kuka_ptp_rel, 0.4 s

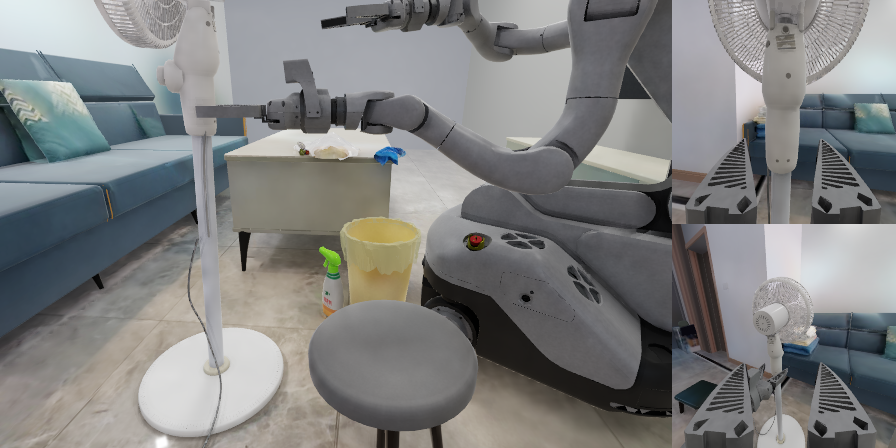R joints 34 -24 -75 -113 94 -22 -24, 502 342 854, 41 90 -17, 91 -42 -2, 119. L joints 52 6 -25 -119 -7 30 22, 583 635 661, 72 69 0, 69 -72 0, 118. Camera -66 1034 687, 59 -73 -35, -77 -64 0

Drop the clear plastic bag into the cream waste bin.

R: PTP_REL {A1 -1.61, A2 -10.71, A3 2.57, A4 -3.93, A5 3.72, A6 -9.06, A7 0.68}
R: GRIP(119.1)
L: PTP_REL {A1 10.03, A2 -5.14, A3 3.63, A4 -12.83, A5 1.52, A6 1.31, A7 3.29}
L: GRIP(120.0)
